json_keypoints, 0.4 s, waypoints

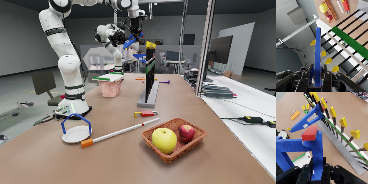R 365 -106 538, 2 41 -91, 75 -61 -26, 23. L 288 -93 527, 75 -61 -24, 20 57 -80, 27. Camera 556 -1301 454, -14 94 -32, 99 14 0
{"right": {"points": [362.5, -155.8, 647.1, 349.2, -93.1, 543.4, 381.5, -119.1, 532.5]}, "left": {"points": [197.9, -19.3, 556.6, 292.9, -79.5, 508.7, 283.5, -105.9, 546.1]}}

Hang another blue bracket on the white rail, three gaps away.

{"right": {"points": [362.4, -156.0, 646.8, 357.7, -100.3, 540.1, 372.7, -112.4, 535.0]}, "left": {"points": [198.1, -21.2, 557.4, 290.4, -89.0, 520.2, 286.3, -100.4, 536.3]}}
